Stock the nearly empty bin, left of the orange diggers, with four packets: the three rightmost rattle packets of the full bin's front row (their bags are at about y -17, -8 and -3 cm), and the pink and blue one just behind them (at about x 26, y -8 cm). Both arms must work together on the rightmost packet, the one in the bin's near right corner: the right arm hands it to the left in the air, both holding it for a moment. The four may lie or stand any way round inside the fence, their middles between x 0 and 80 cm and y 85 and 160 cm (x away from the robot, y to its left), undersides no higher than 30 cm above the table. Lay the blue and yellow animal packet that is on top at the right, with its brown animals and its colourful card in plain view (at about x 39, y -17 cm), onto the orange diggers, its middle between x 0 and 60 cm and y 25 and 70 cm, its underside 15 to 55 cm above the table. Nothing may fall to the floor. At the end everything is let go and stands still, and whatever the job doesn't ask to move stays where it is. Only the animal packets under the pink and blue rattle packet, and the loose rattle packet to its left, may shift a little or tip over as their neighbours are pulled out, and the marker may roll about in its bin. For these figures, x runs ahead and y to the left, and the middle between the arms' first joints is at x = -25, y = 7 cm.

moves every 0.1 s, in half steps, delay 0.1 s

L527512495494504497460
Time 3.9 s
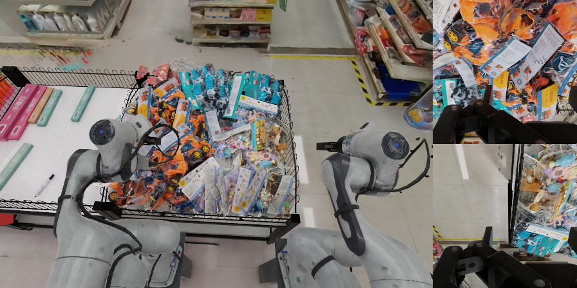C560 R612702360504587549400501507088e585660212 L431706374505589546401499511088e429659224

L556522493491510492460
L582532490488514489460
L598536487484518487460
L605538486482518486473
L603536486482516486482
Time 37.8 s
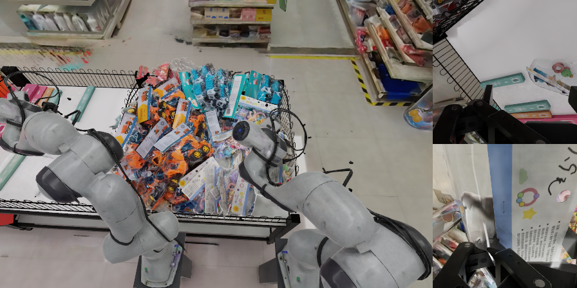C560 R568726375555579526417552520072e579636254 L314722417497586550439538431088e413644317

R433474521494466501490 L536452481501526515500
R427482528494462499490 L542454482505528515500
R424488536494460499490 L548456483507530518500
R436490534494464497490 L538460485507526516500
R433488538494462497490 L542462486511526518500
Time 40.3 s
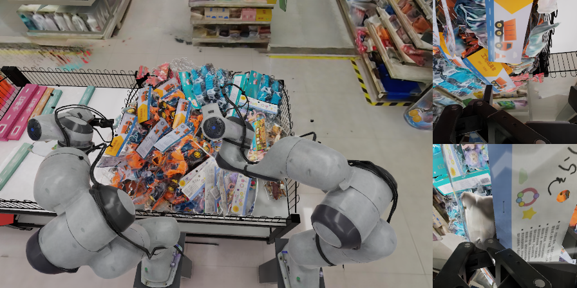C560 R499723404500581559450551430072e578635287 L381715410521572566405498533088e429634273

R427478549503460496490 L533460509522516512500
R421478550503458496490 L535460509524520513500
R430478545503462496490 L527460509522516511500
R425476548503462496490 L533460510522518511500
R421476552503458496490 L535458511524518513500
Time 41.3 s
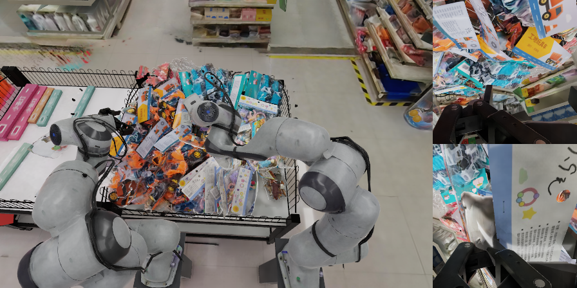C560 R477724415480581555479551417072e576642306 L408714409535567566429473565088e427636262

R500468508504494499490 L538456514524520511500
R502468509505494497490 L523458517521514508500
R505472507 L531456516523516509500
R507480504 L538456516522520511500
R510490500 L523458519521514506500
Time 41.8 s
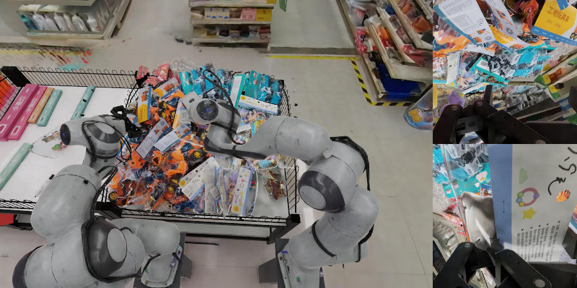C560 R476721417478580556481553417072e576642307 L419714408541565564444463574088e425638259

R511496496 L531458518521516508500
R509500494 L539456520523520509500
R507502493 L524456521519514506500
R505502493 L533456521521518506500
R504504493 L540456522523522509500
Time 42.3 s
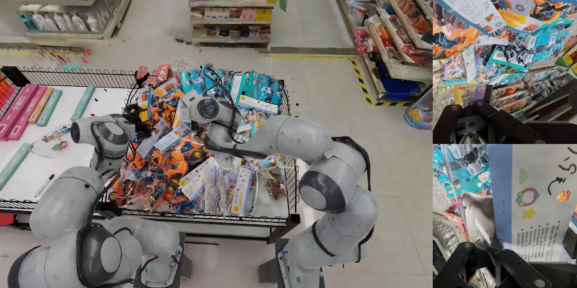C560 R477719417479580556482553417072e576642306 L432713407548564560464452580088e422639258

R503504494 L526458521519514506500
R503504496 L535458521519518506500
R502502498 L542456523520520510500
L528458524519514506500
L532458525519516508500
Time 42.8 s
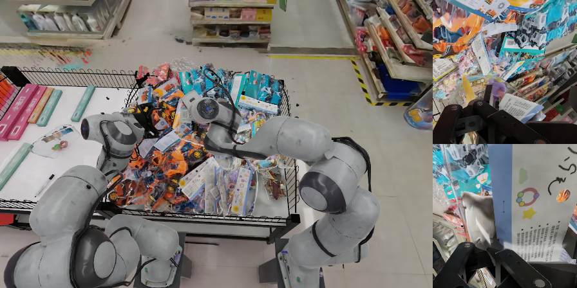C560 R477720416479581556482553417072e576642306 L447712406555564554487442581088e419639258

L528458526517514507500
L528458526517514507500
L511458527513508505500
L506458530514506503500
L500458531512504502500
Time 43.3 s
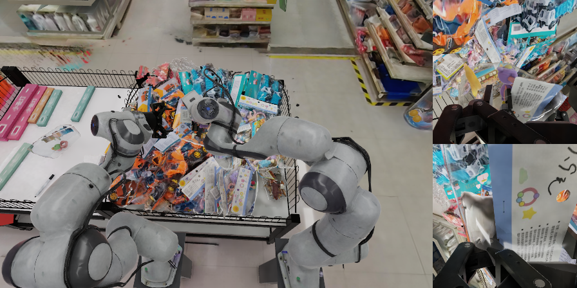C560 R477720416479580556482553417072e576641306 L456712405558564550501437578088e417639259

L500458533512502502500
L497458534510500502500
L493458535510500502500
L491456537510498502500
L491456537510498502500
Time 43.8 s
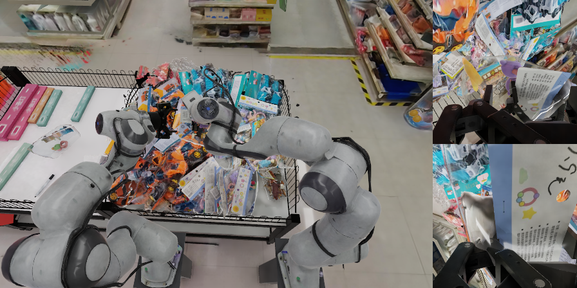C560 R477720416479580556482553417071e576641306 L461712404560564548510435575088e416639260

L492456539510498502500
L488456538508496500500
L482458541506494499500
L475458542506492499500
L471458541505490497500
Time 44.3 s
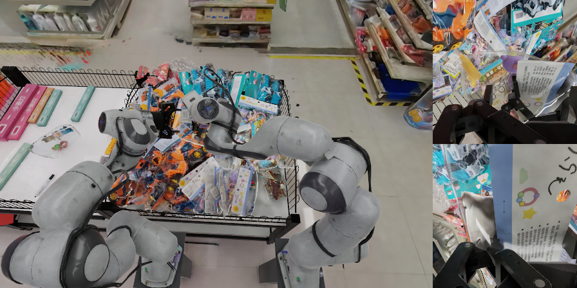C560 R477720416479580556482553417071e576641306 L464712404561564546515433573088e416639261

L471460541505490497500
L471460541505490497500
L474466538503490496500
L480480529500492498500
L490494518498494500500
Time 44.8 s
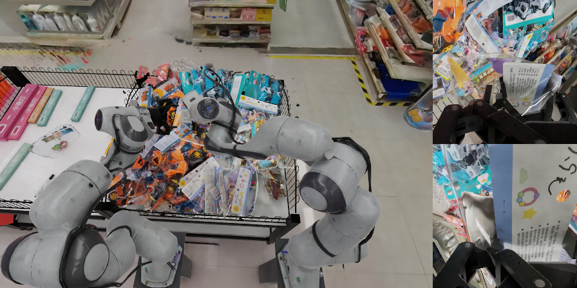C560 R477720416479580556482553417071e576641306 L460706407560562550511431571088e416639261

L498506512
L501510506
L501510504
L502504502
hold
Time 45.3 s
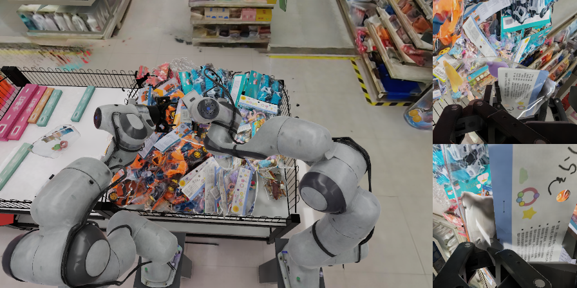C560 R477720417479580556482553417071e576641306 L460707409559563550510432572088e416638262

hold
L501498496
L501498496
L501498496
L501498496
L501498496
L501498496
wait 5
L515516507500502498500
L529532518499502496500
L529532518
L533542527497504495500
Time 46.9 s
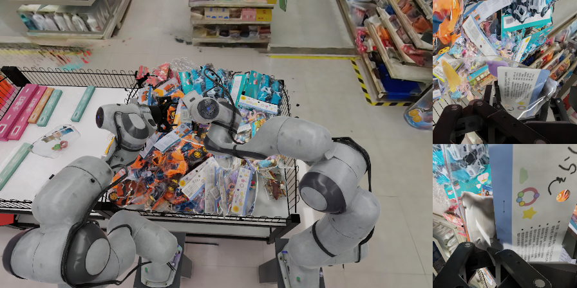C560 R477720416479580556482553417071e576641306 L462708409560563550510432573088e416638264

L530546532
L528546536
L520534534500502498500
L517528536e503490558
L513522535e500492553
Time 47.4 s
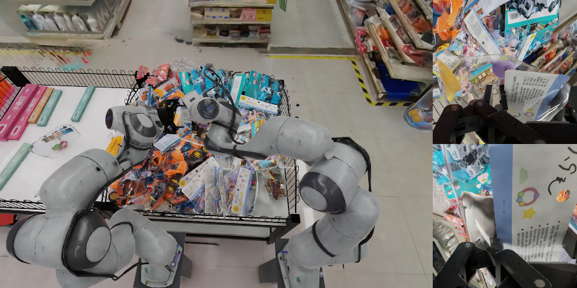C560 R477720416479580556482553417071e576641306 L467714411561563548510433574088e416637270

L514520533
L511516527
L509516526
L509516526
L509518528
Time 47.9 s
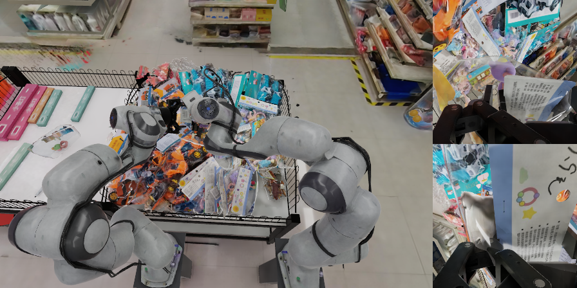C560 R477720416479580556482553417071e576641306 L470716413562562548510433574088e414636275

L510520531e503496545
L509518528e498496542
L505514525
L502510521
L498508518
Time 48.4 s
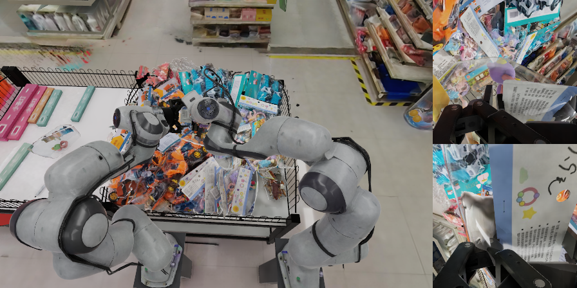C560 R477720416479580556482553417071e576641306 L472718415562562548509433574088e413636278

L497508518
L497508516
L500506512
L503504507
L504502503
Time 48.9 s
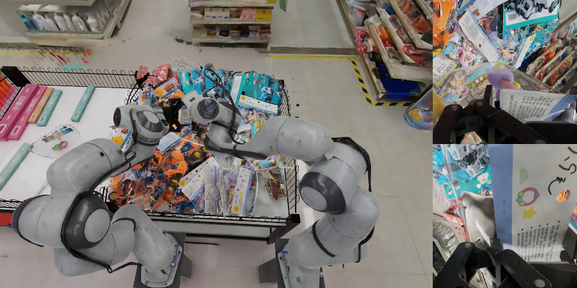C560 R477720416479580556482553417071e576641306 L471719417562562548510433573088e414636280

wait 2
L499496496
L499496496
L499496496
L499496496
L499496496
L499496496
L499496496
L499496496
L499496496
L499496496
L499496496
L499496496
L499498496
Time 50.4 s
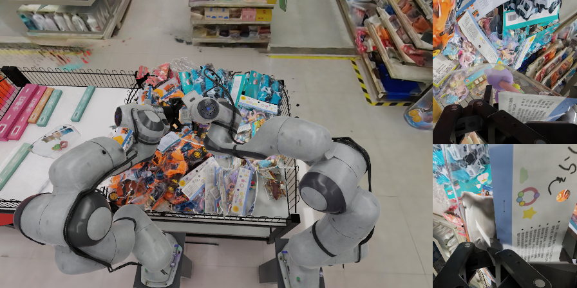C560 R477720416479580556482553417071e576641306 L471719418562562548510433573088e415636281

L501500496
L501502496
L501502496
L501504496498502500460
L501504496498502500460
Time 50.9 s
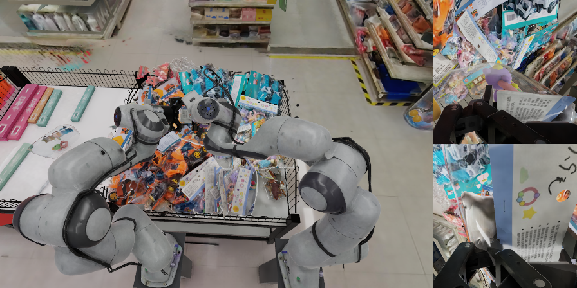C560 R477720416479580556482553417071e576641306 L471719417562562548510433573088e415636281

L501502496498502500460
L500502498500500500460
L500502498500500500460
L500502498500500500460
L500500498500500500460
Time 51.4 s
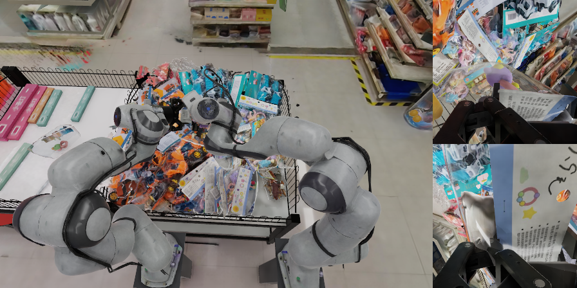C560 R477720416479580556482553417071e576641306 L471719417562562548510433573072e415636280

hold
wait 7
R500498500500500502517
R500498500500500502517
R500498500500500502517
R500500500500500500513
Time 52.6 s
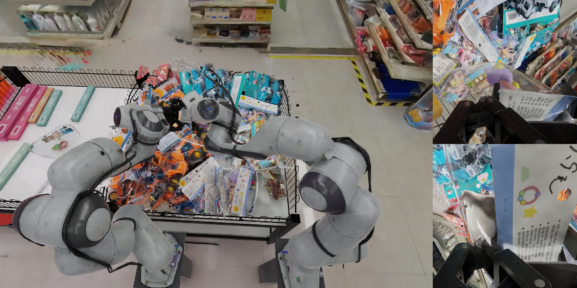C560 R476719416478580556482553417088e576641306 L471720416562562548510433574072e414636280

R504504501 L501494504
R504504501 L499492506
R504504501 L499492506
R504504501 L499494506
R504504501 L499496506
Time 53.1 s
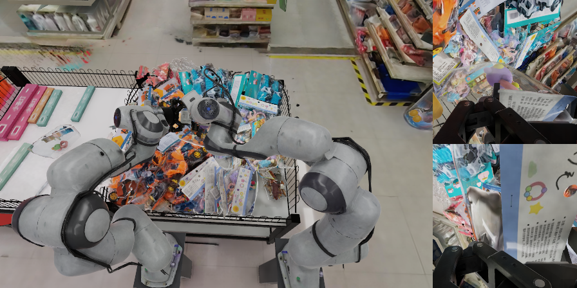C560 R476719416478580556482553417088e576641306 L471719416563562548510433574072e414636280

R504504499 L499498506
R502504498 L499498506
R502504498 L499500506
R500504498 L499500506
R506480481 L499502504
R511454463 L499504504
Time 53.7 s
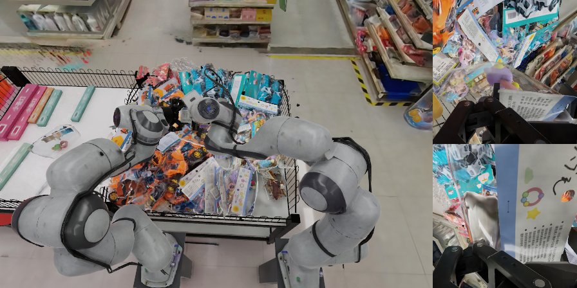C560 R477719417479580556481553417088e576641305 L471718417563561548510433573072e414636280

R518434451 L499504504
R542428443500504502500 L499504504
R565432441497510504500 L502504502
R577446448495512505500 L502504502e486504507
R591468461492516509500 L474492507498490502490e485506493
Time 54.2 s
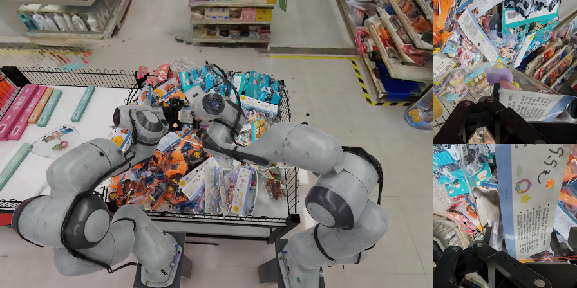C560 R480709410476581553476548416088e577637295 L471718417562561548510432573072e414636280

R597484472491518513500 L447480510495480503490
R601496483489520514500 L427464510496474501490
R604500490491520517500 L415454508496470499490
R605502492491522517500 L407446504498468498490
R604502492491522517500 L408444500498468498490
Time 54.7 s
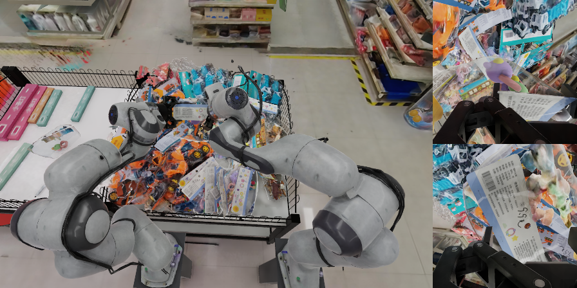C560 R498706406474584548459535416088e579634279 L459715421552565555500436576072e415636277

R596498490490522518500 L411446499498470500490
R592496488490520518500 L413450497498470500490
R589496485488520518500 L414454499498470502490
R589498483488520518500 L414456499496468501490
R589500483488520518500 L413458499496468501490
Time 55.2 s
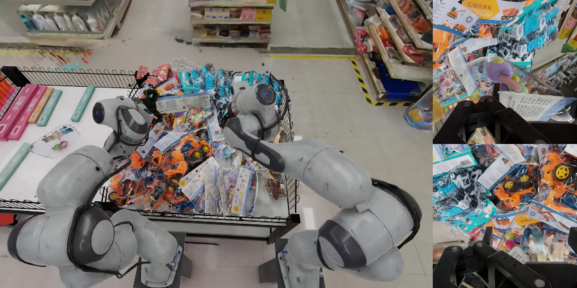C560 R514706406471584545443523421088e581633272 L443707423541566563487436576072e418636270

R587502482488520518500 L414460499496468501490
R587508482486520520500 L411464497496468501490
R585512482486520520500 L409466494496466501490
R583514484486520520500 L410470492496466501490
R582520486486520520500 L408472490496466501490
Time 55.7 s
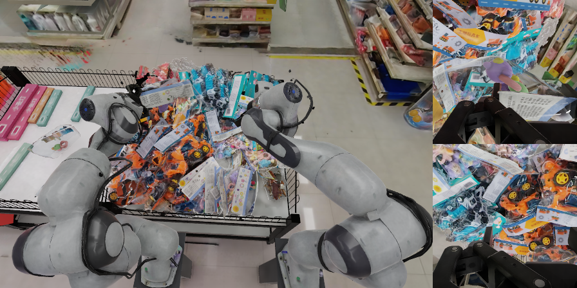C560 R531708405466585541430506429088e584633267 L426700424526568569471438573072e424636267

R582522488486520520500 L406476490496466501490
R580524489488518520500 L407478488495466503490
R581530492488518520500 L405482485495464503490
R581534492488520522500 L405484485494464501490
R581536492486520520500 L405488485494464501490
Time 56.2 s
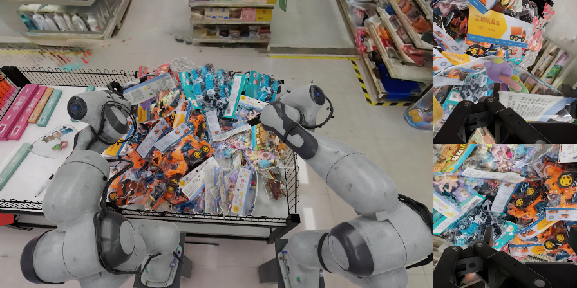C560 R546713405460584538420489441088e587633266 L409695423509569571456438565072e430635265

R581542493486520520500 L403492485494464501490
R580544495486520520500 L400496482494462501490
R578548499486520520500 L401500485494462501490
R578556505486520520500 L400506482494462501490
R576562509486518520500 L397508484496462501490e521494529
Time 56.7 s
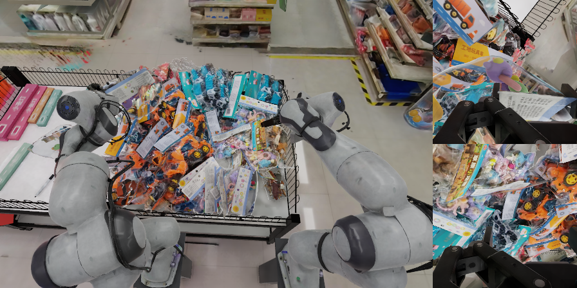C560 R563721403454581536415470457088e590633267 L390691418491570571441439553072e436635265

R575566513486518518500 L397512484496464501490e518492534
R575572513486518518500 L395514483496462501490
R573574514486518518500 L396516482496462501490
R571572514486518518500 L396516482496462501490
R573574514486518518500 L396518480496462501490
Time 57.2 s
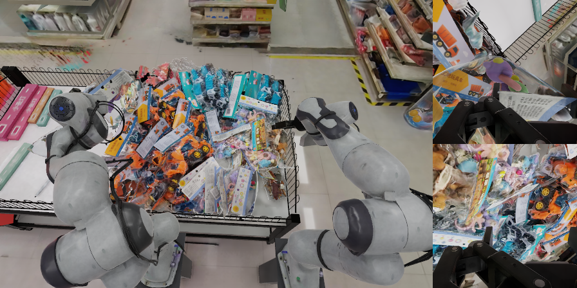C560 R576732404448578536415456472088e592633274 L372691413475571566430440538072e440635268

R573572514486518518500 L394518477496462501490
R572570516487518516500 L396518478496464499490
R573570521487518516500 L394518477496464499490
R575570523486518518500 L392518477496464499490
R575570525486516518500 L394518477496464499490
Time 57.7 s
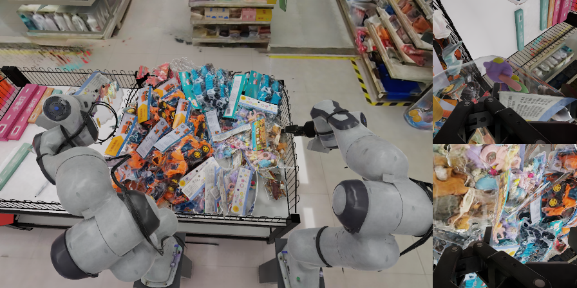C560 R588744404444574536418444488088e595634284 L355692407461571558423440522072e443634274

R555552523491510513500 L392518479496462499490
R535536521495504505500 L392518479496462499490
R517518520 L392520477496464499490
R505506515 L392522477496464499490
R504502513 L391526474496464497490
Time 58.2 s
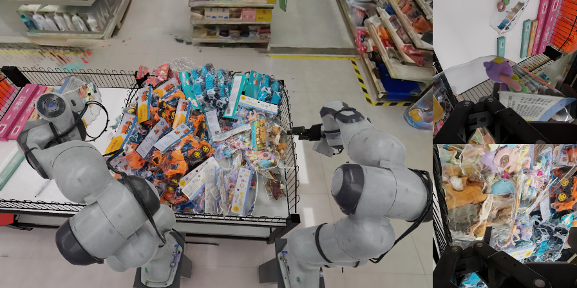C560 R595750405441573535421439495088e597635291 L339692402449571549421439505072e443633281

R504504511 L393528475496464497490
R504506509 L393532473496466497490
R503508507 L392534471494466497490
R501508504 L394536471494466497490
R502506502 L394538471494466497490
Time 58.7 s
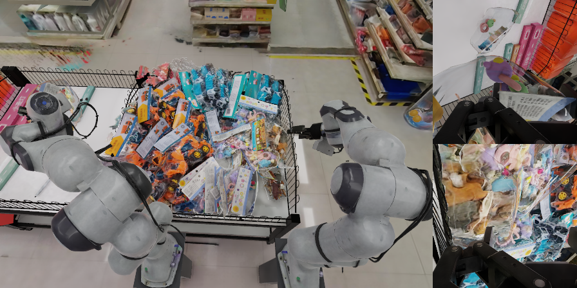C560 R595750406441573535421439494088e597636292 L320696396439571536422439487072e437633289

L394542471496466497490
L396544471496468499490
L394548471496468499490
L394550471496468499490
L396550471496470499490
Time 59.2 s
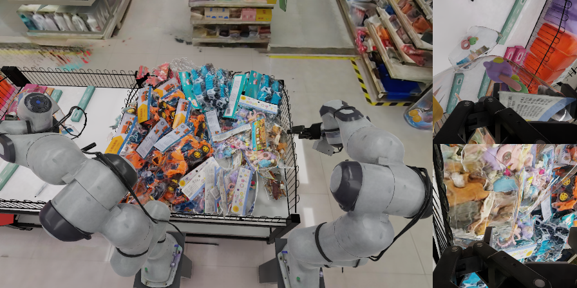C560 R595751407441573535421439494088e597636293 L306701391433570524426438473072e428634294

L398554472496470499490
L398556470498472500490
L398558470498472500490
L398562468498472502490
L396564467496474501490
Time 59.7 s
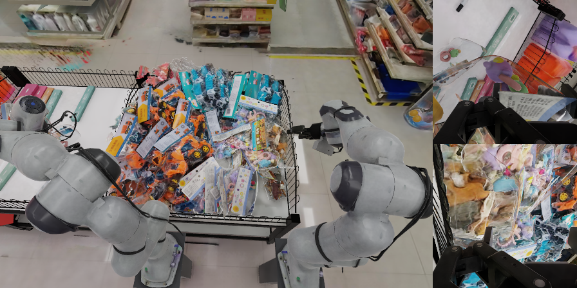C560 R595751407441573535421439494088e597636293 L290708386429569513432438461072e416637299

L400564468496474501490
L402568470496476501490
L404568471495474503490
L406570471495476503490
L408570472495476503490
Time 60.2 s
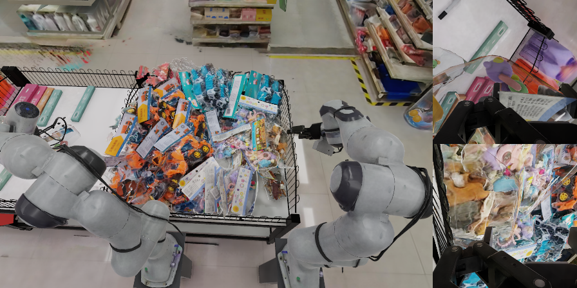C560 R595751407441573535421439494088e597636293 L275718381427568503439437452072e404642304

L408570472495476505490e433554550
L408568472495476505490e435556550
L408570472495476505490
L408570472495476505490
L408570472495476505490
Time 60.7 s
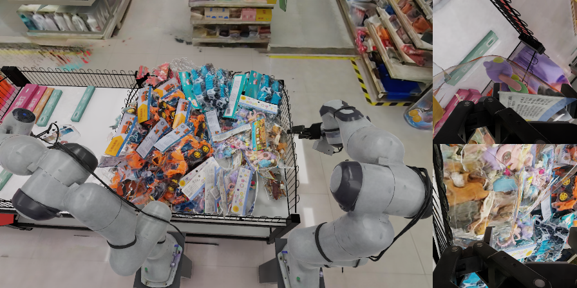C560 R595751407441573535421439494088e597636293 L260730377425566492448435444072e393651311

L410576470495478505490
L414582471493478505490
L418586472493478505490
L427592476493480505490
L432598481493482505490
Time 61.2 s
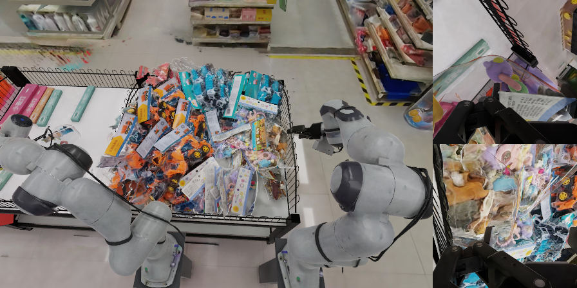C560 R595751407441573535421439494088e597636293 L249741373426565484456435439072e384661316

L438600482493484505490
L448604484493486505490
L456606485495488505490
L464606485495490503490
L472606488493492503490
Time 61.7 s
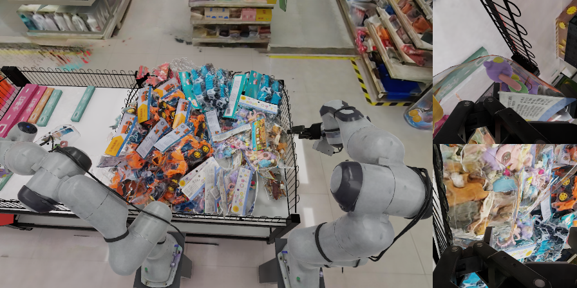C560 R595751407441573535421439494088e597636293 L242758373426564479461434436072e377674322

L476608489493494503490
L480606490493496503490
L483608491495496503490
L483610493
L483610493
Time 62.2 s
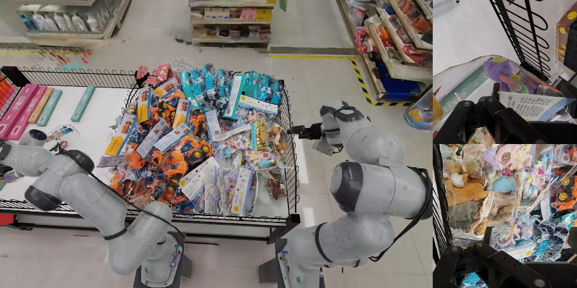C560 R595751406441573535421439494088e597636293 L241776373426564477463433436072e373685326

L483612495
L483612493e486596522
L483610493e488598520
L485582491
L487576491
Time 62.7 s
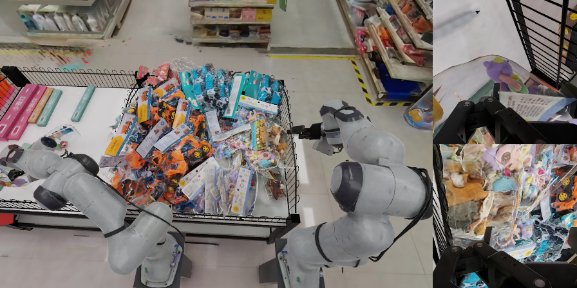C560 R595751406441573535421439494088e597636293 L240795375425562477463432437072e370698329

L488570489
L488566487
L489566484
L491562482
L492548480
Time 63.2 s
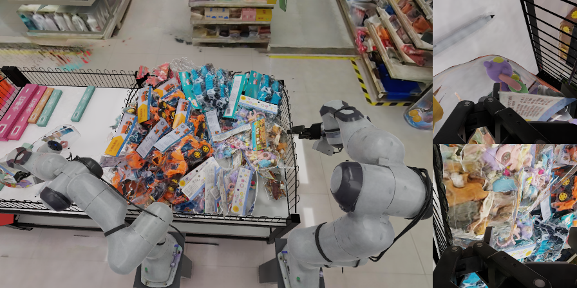C560 R595751406441573535421439494088e597636293 L240803376425562477463432437072e370706330

L492544480
L492540478
L492540476
L492544476
L495548475
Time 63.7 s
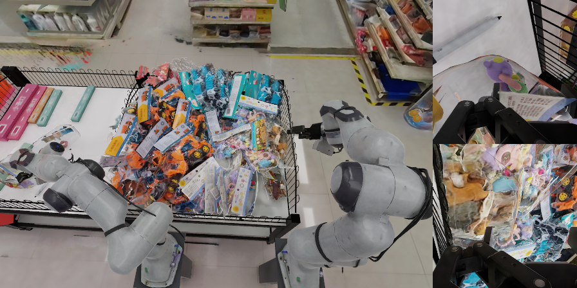C560 R595751406441573535421439494088e597636293 L239806377424561477464432437072e369710330

L497548475497496495490
L497546473497496495490
L500544471497496495490
L501542472497496495490
L502542470497496493490
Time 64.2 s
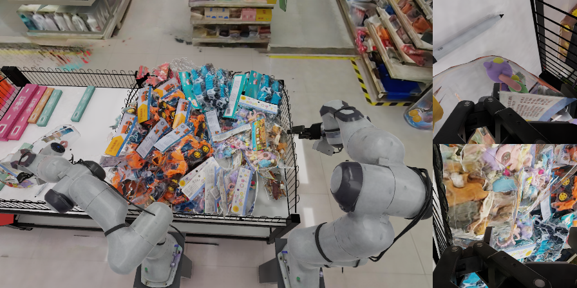C560 R595751406441573535421439494088e597636293 L238807378424561478464432436072e369713330

L502540470497496493490
L501536474497496495490
L500526482
L500514490
L500506498
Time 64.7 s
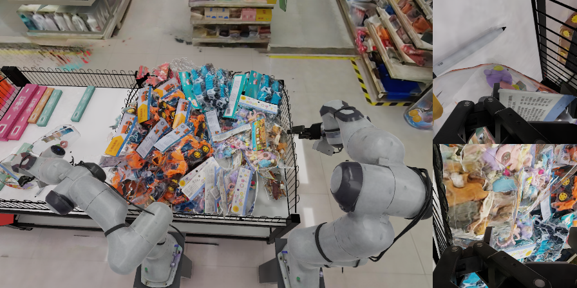C560 R595751406441573535421439494088e597636293 L238811374425562476465432436072e369715330

L504504499
L504504499
L504502499
L504502499498500498517
L504502499498500498517
